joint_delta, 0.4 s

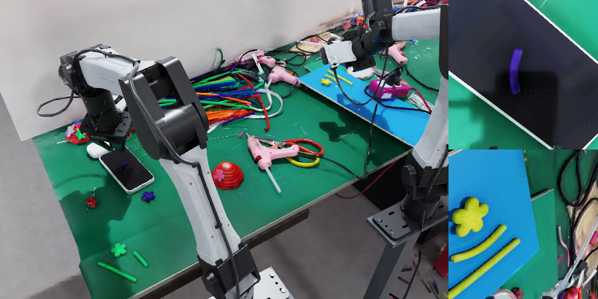R joints -18 91 62 -18 -9 -100, 420 -341 138, 70 -6 -72, 71 -5 70, 20. L joints 13 118 103 -67 8 52, 421 304 100, 15 -11 -98, -64 -77 -2, 23. Camera -327 428 756, 64 -35 -68, -48 -88 -1

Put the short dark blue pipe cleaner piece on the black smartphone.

done
